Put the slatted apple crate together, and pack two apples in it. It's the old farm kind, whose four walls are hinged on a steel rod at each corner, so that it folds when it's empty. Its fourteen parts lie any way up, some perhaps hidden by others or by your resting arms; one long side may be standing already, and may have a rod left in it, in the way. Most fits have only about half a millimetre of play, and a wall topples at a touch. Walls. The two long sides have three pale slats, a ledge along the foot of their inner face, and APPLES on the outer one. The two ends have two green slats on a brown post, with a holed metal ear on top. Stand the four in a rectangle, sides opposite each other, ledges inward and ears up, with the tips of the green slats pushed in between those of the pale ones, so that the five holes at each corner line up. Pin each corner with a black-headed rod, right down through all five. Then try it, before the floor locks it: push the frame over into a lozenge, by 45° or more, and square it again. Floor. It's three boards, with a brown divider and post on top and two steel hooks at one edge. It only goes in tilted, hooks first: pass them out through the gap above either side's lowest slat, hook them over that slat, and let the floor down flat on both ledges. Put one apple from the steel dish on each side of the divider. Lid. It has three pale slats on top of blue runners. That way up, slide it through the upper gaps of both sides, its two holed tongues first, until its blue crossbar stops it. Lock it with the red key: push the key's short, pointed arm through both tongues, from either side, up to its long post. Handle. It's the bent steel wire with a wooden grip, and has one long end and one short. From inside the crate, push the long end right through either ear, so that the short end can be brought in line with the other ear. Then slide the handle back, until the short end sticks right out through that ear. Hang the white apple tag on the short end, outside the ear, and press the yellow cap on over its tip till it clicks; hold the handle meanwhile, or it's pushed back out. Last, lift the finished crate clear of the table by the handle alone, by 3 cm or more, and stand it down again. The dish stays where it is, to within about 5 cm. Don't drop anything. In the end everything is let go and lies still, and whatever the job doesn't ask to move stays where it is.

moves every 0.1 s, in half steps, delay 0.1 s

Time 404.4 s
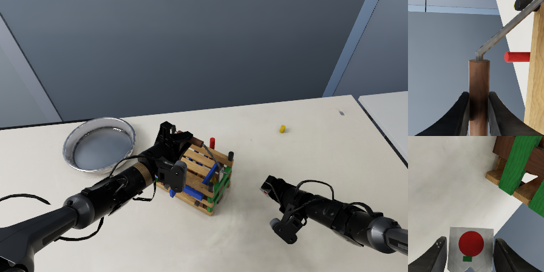C549 R540664342456564563431431522041 L489629360565519573490598484018

R445446508538454498490
R445444510540456501490
R447442510540456503490
R447440510542456503490
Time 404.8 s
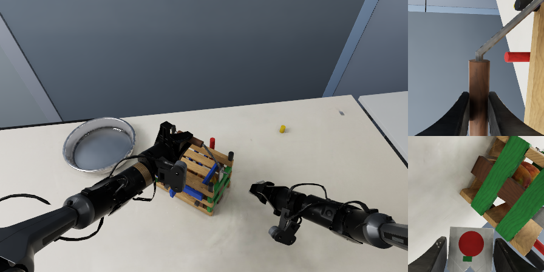C549 R531662340442557559427432494041 L489629360565519573490598484018

R449438508540456505490
R451440506540456505490
R453442505540456505490
R457446505538460504490
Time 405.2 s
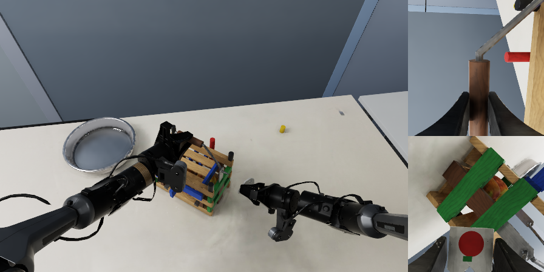C549 R523658339429548551432435467041 L489629360565519573490598484018

R469452506530470503490
R475456505528472503490
R477458505526474503490
R477460505526474503490
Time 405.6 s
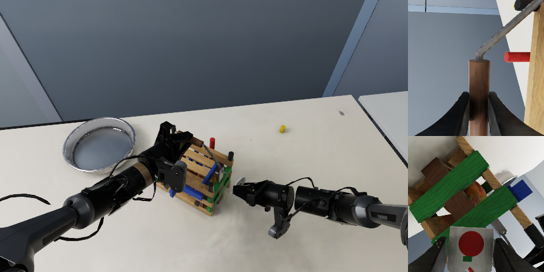C549 R519656338421543543439440448041 L489629360565519573490598484018

R481462506522478505490
R481464504522476503490
R481464504522472501490
R479466504524468501490
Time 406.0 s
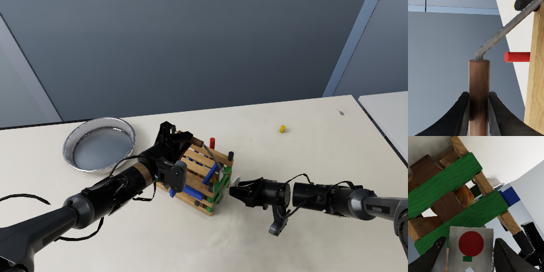C549 R516655337416541535446445436041 L489629360565519573490598484018

R485468504520476502490
R491468505516486504490
R495468505511494505490
R497468508509496505490
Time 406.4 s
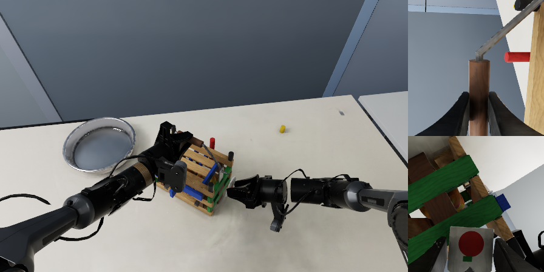C549 R514655337414541529452449429041 L489629360565519573490598484018

R497468508509496505490
R497468508509496507490
R497472506507498505490
R500480504506500503490
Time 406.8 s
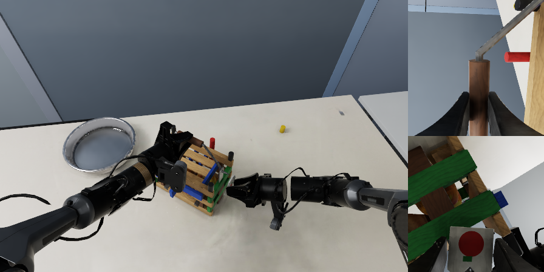C549 R514653337412539528454449427041 L489629360565519573490598484018

R504488504
R502492504
R502496502
hold
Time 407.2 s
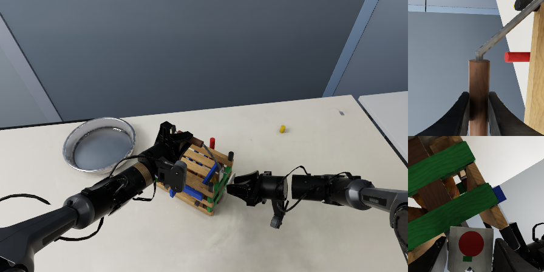C549 R514652338412538529454451426041 L489629360565519573490598484018

hold
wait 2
R498502502500504498490
R496502504500508496490
R493504505500508496490
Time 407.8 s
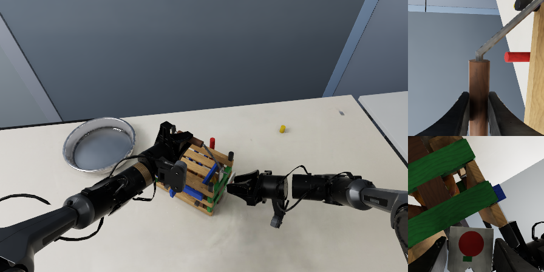C549 R514651338413538531453452426041 L489629360565519573490598484018

R493508505498510496490
R494510503498506496490
R494510501498504496490
R494510501
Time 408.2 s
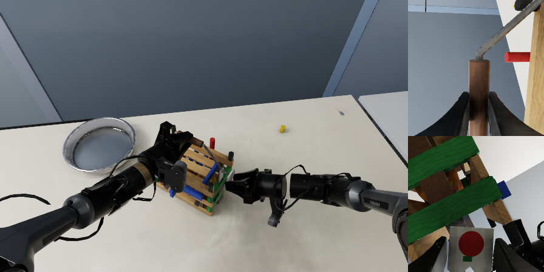C549 R513651339414539533450452427041 L489629360565519573490598484018

R494508503
R492506503
R489506505
R487506509
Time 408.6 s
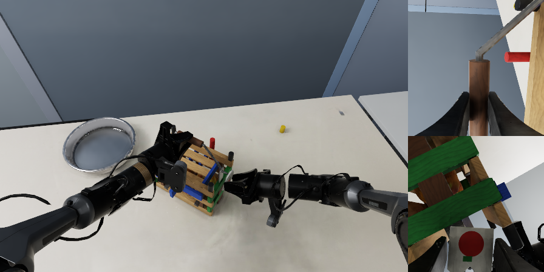C549 R512651339414540533450453427041 L489629360565519573490598484018

R484506512
R486506513
R489506509
R493504507
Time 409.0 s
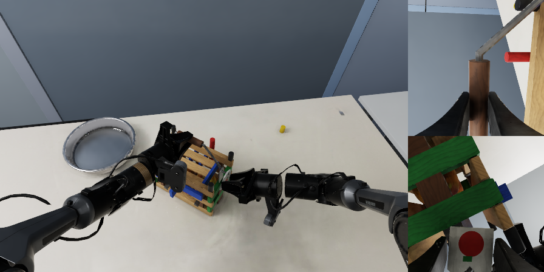C549 R511651340415540533449454427041 L489629360565519573490598484018

R495504505
R495504505
R495502505
R497502506
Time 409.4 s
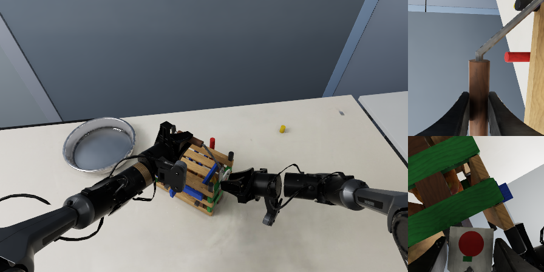C549 R510651340415540534449453427041 L489629360565519573490598484018

R500504502
R500504502
R502504502
R502504502
hold
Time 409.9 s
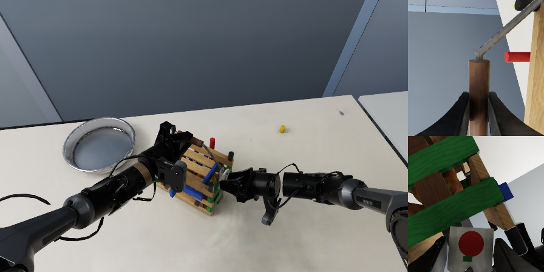C549 R510651341415540534449453428041 L489629360565519573490598484018

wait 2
R498500504
R493500505500498500490
R489500509
R485500508500498502490
R489500507500498502526 L504500498
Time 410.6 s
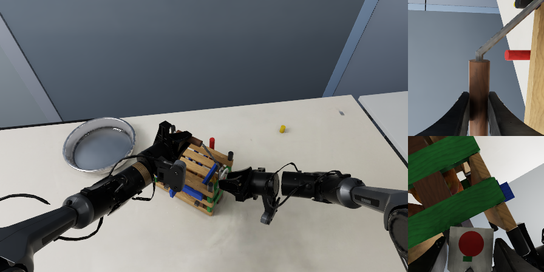C549 R509652341415540533450453428041 L488629361565519574490598484018

R492500503500498502526 L506500497
R496500502500498500517 L504500498
R496500496
R497498494
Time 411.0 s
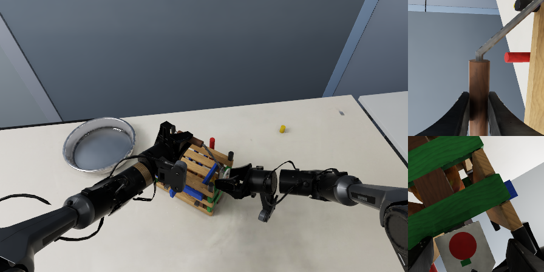C549 R508652343414540534450452428066 L489629360565519573490598484018

R497500492
R497500494
R516492486
R537484480
R550462486502504502500
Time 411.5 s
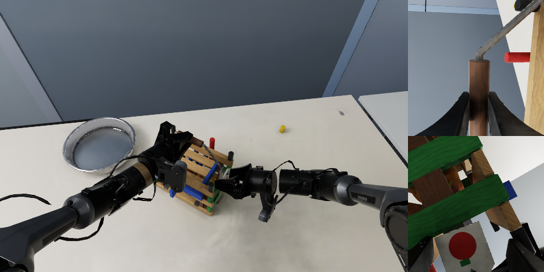C549 R509651342415540533450452428066 L489629360565519573490598484018

R555446492505510507500
R557444511505520505500
R561448527506528501500
R553462528504528498500
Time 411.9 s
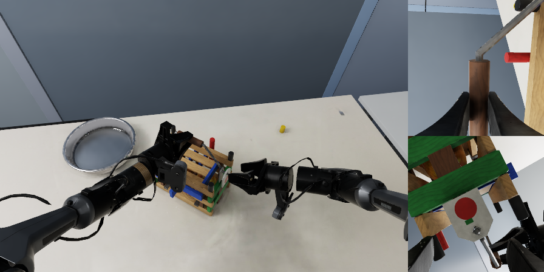C549 R517643343416537540446454430066 L489629360565519573490598484018

R557488543501532490495
R562504556498538486495
R551508546497532488500
R552510552498532486492
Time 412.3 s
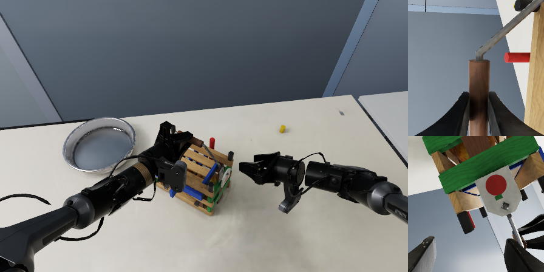C549 R525642349426542553433458439062 L489629360565519573490598484018

R556514559498534484493
R549510550498530486500
R552518552496532483492
R554524555494532481492
